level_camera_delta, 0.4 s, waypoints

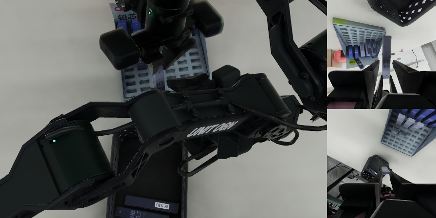R 0 638 353, -9 97 -20, 85 18 49, 17. L 7 673 331, -56 53 63, -81 -20 -55, 30. Camera 838, 1 92 40, 100 -1 0

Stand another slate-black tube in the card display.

R502501501500500500483 L508492490500500500503
